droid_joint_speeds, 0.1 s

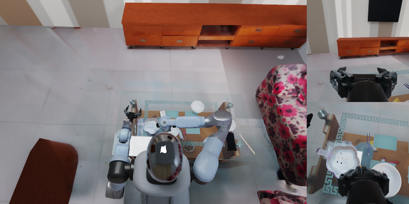R joints 21 60 -74 115 143 -7 74, 397 -18 83, 29 6 -96, 18 -98 0, 5. L joints 74 -80 -31 -116 -9 25 6, 537 205 147, 95 -16 -28, -16 -99 0, 103. Camera -97 42 1384, 48 1 -88, 3 -100 1

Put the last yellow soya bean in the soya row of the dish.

[-0.20, 0.50, -0.03, -0.51, -0.09, 0.08, -0.03, 0.99, 0.00, 0.00, 0.00, 0.00, 0.00, 0.00, 0.00, 0.00]
